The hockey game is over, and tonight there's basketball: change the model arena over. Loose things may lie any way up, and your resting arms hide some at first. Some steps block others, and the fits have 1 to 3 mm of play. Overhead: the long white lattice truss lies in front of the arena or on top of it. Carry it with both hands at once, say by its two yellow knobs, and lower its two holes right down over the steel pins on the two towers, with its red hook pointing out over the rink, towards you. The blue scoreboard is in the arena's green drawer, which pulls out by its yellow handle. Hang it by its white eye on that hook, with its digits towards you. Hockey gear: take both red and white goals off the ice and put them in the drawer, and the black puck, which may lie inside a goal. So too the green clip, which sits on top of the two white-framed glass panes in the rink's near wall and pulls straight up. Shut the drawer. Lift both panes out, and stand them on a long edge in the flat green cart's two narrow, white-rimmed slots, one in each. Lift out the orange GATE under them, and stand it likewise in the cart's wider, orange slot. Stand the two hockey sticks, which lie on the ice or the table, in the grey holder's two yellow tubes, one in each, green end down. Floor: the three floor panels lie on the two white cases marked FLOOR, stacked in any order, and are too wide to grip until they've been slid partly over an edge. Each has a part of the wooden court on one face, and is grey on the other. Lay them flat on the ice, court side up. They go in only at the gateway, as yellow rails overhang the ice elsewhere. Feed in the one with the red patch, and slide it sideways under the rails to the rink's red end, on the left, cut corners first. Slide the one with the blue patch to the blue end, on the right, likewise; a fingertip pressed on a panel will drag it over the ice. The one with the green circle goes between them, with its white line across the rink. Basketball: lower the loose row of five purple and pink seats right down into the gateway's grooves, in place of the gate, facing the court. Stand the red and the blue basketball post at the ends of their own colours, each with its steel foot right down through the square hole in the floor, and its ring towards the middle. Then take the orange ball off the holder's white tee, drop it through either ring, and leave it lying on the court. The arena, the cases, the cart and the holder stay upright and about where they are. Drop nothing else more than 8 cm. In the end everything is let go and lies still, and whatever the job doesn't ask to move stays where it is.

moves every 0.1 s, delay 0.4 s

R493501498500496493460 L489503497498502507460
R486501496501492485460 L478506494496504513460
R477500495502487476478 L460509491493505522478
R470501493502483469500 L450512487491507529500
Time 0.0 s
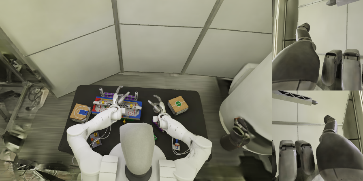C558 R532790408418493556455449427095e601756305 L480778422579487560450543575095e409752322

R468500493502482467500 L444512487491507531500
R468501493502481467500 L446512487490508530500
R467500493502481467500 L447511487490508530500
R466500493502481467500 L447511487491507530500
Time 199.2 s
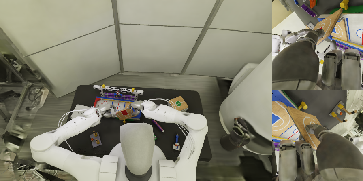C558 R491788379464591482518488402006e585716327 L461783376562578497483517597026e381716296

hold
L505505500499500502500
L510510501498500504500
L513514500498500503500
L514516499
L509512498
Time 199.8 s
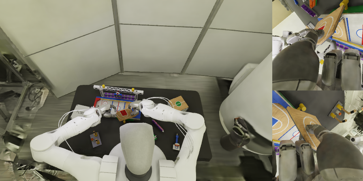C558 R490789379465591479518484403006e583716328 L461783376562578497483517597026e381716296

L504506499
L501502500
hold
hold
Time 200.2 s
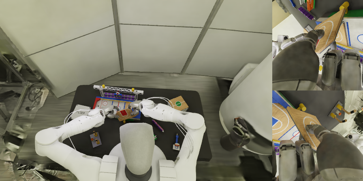C558 R490789379465591479518484403006e583716328 L467789376559581495482519597026e385715303

hold
L500500500500500501472
L500500500500500501472
L500500500500501500495
L500500500500501500495
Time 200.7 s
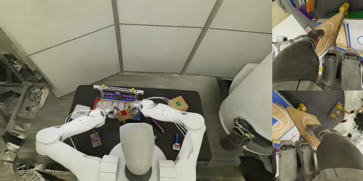C558 R490789379465591479518484403006e583716328 L467790376559581495482519597026e385715304

L501500500500500500495
hold
hold
hold
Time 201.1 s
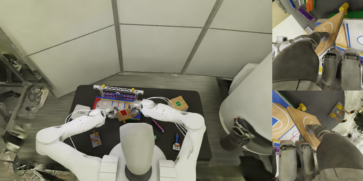C558 R490788379465591479518484403006e583716328 L467790376559581495482519597007e385715304

hold
R499500500500500500526
R499500500500500500526
R500500500500500500517
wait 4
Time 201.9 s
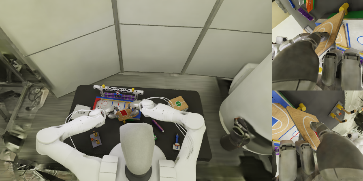C558 R490789379465591479518484403025e583716328 L467790376558581495482519597007e385715304

R503492502 L498501494495496497495
R507483504 L496502489490492493495
R521479511503502498500 L492503484483487489495
R534480517505504496500 L490504480478484486495
R547487521509506494500 L490505482477483485495
R555494523512507493500 L490506486477482484495
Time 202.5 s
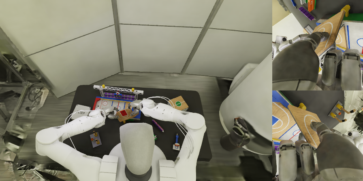C558 R491787380465591479518484403027e583716328 L467790375560580494481522596007e385715303

R559496521513508493500 L490508491477482484495
R559496517513508492500 L490510496477482485495
R561496510513508492500 L491512502477483485495
R562496504513508492500 L491513507477483485495
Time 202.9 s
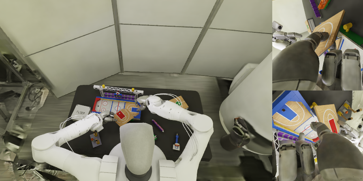C558 R504780386469594488513492401027e590710323 L463792368577563488468554578007e381718296

R561496496513508492500 L492514513477483485495
R560495489514508492500 L492516517477483485495
R559495482513509492500e528500456 L492518521477483485495
R558496477513508492500e526505452 L493518524477483485495
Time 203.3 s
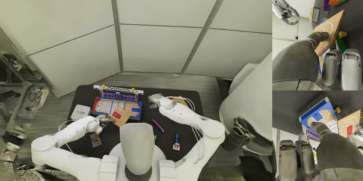C558 R532778394482597513500513401027e603708312 L459797366594535496470586540007e381721295

R555495474512507493500 L496513518484488489495
R553496471511508494500 L497509511491493494495
R539497478509506495500 L498504505496497497495
R525498485506504497500
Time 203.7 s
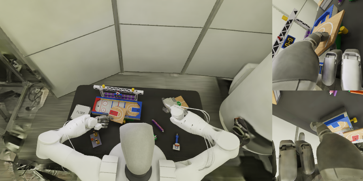C558 R558777389497594534492534406027e616709295 L455805374598513514487599501007e384723302

R512499493502502499500
R504500498
hold
hold
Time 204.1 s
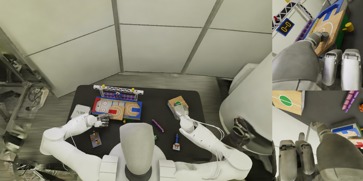C558 R576775380507588547488548413027e624715276 L453808378597506522496599488007e387725307

hold
hold
L500502500
L500504500500500501495
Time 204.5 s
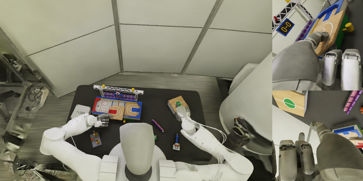C558 R579775378509587549487549414027e625717272 L453808378597506522496599488007e387725307

L500508500
L499512500
L500513500
L500513500
L500511499
L500510499
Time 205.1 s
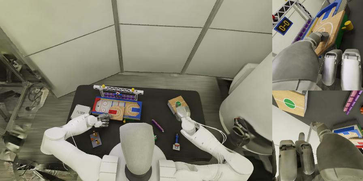C558 R579775378509587548487549414027e625717272 L453810378597507522496599488007e387726308

L500507500
L500505500
L499503500
hold
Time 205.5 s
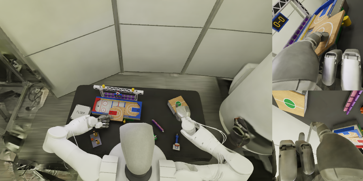C558 R579775378509587548487549414027e625717272 L453815378597507522496599488007e389728310

hold
hold
L500501499499500500524
L500501499499500500524
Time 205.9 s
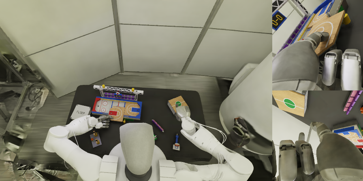C558 R579775378509587548487549414027e625717272 L453816378597507522496599488007e390729311

L500500500500500500517
hold
hold
hold
hold
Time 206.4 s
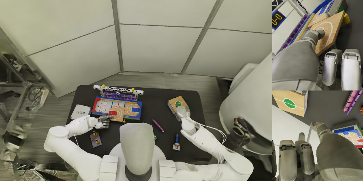C558 R579775378509587548487549414027e625717272 L453817378597507522496599487024e390729311

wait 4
L491500498
L482499497
L470495495
L462491493
L475474495
L491459498
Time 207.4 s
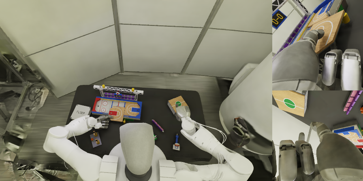C558 R579775378509587548487549414027e625717272 L451817377597507522496599488027e389728310

L503466503510507508500
L510479505520515516500
L514485506523518518500
L514488507523518519500
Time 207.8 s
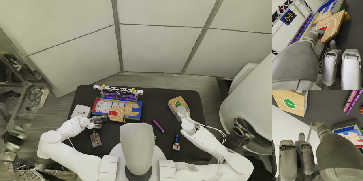C558 R579775378509587548487549414027e625717272 L440811375597507522496599487027e384725303

L515491507523518519500
L515494506523518518500
L515498505522518518500
L515501505522518519500
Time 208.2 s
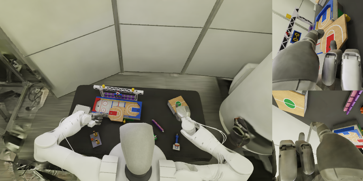C558 R579775378509587548487549414027e625717272 L443800377597523507476596513027e382721298

L515505506523518519500
L515508506523518519500
L515512505522518519500
L515515505522518519500
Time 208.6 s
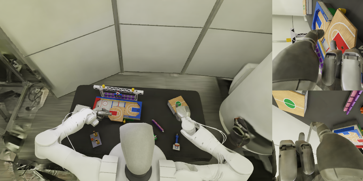C558 R579775378509587548487549414027e625717272 L450797380584555493458571557027e384718302

L515517504522518518500
L515519504522518518500
L511515503516513514500
L507510501510508509500
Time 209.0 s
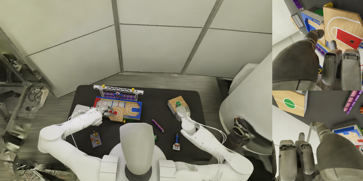C558 R579775378509587548487549414027e625717272 L456801383561579496462533586027e388716308

L503505501505504504500
L501502500
hold
hold
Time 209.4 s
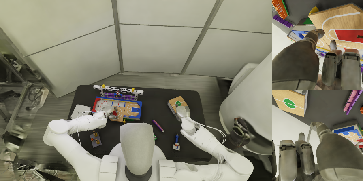C558 R579775378509587548487549414027e625717272 L462807385541591508479501598027e393716316

hold
L500503500500500500472
L500505500500500500472
L500507500500500500495
L500508500
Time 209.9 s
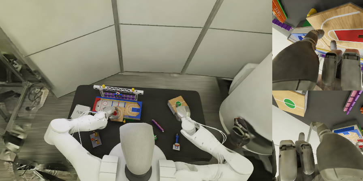C558 R579775378509587548487549414027e625717272 L463808385540591510481498598027e394716317

L500506500
L500504500
hold
hold
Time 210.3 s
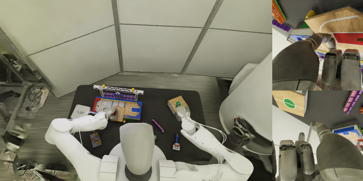C558 R579775378509587548487549414027e625717272 L463810385540591510481498598000e395717318

hold
hold
hold
L500501500
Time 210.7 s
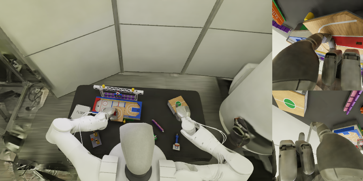C558 R579775378509587548487549414027e625717272 L463812385540591510481498598000e396718319

L500503500
L500504500
L501504506
L501503511
L500503508e504502504
L501505509
L501510514e509507509
L502507509
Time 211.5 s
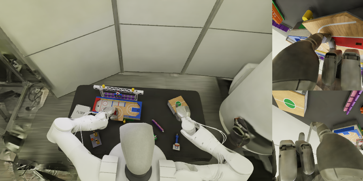C558 R579775378509587548487549414027e625717272 L463812387540591511481497598000e397718320

L500512513e509508508
L502507511
L500514514497500502500e510510509
L502509509
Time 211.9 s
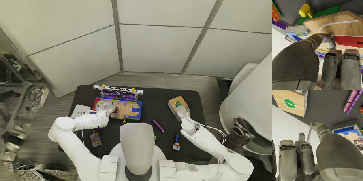C558 R579775378509587548487549414027e625717272 L464812391541591511481496598000e398719322

L500500500500500500500
L500500500500500500500
L498503507
L501503501
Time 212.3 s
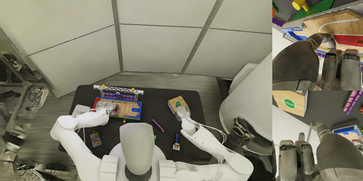C558 R579775378509587548487549414027e625717272 L464812396541590512481495598000e400719323

L500502498
L500501499
L500501499
L500502498
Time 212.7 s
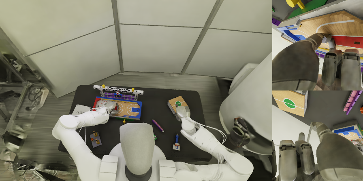C558 R579775378509587548487549414027e625717272 L464812398541590513481495598000e402720325

L500503500
L500503501
L500502501
L500502502
L500502502
L500502502
L500502502
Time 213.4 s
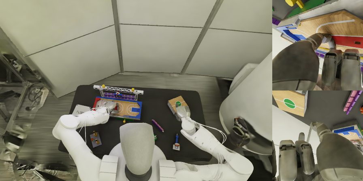C558 R579775378509587548487549414027e625717272 L464812399541590513481495598000e402720325

L500502502
L499502502
L498502502
L496502503
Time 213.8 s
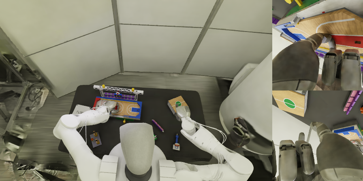C558 R579775378509587548487549414027e625717272 L465812400541590512481495598000e403721326

L493501503
L488502502
L485504502
L489504501
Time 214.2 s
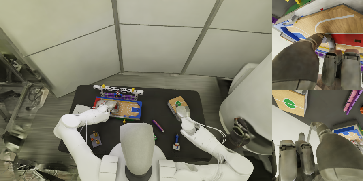C558 R579775378509587548487549414027e625717272 L465812401541590512481495598000e403721326

L488503501
L484503502
L487503501
L488504500
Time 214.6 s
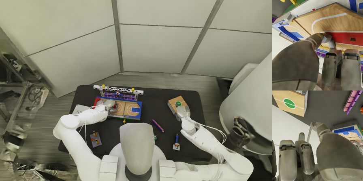C558 R579775378509587548487549414027e625717272 L461812403542590512482495598000e402721325

L486504501
L488504500
L487503500
L484502501
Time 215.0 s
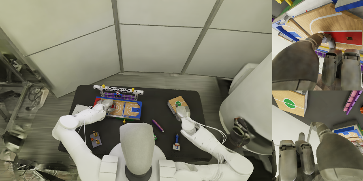C558 R579775378509587548487549414027e625717272 L457812404542590513481495598000e401721324

L487502500
L488502500
L486502501
L489502501
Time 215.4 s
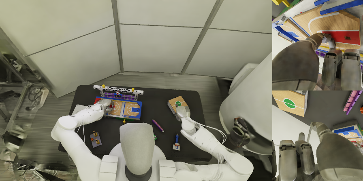C558 R579775378509587548487549414027e625717272 L453812404542590513481495598000e400721323

L489503500
L486503500
L488505500
L488505500
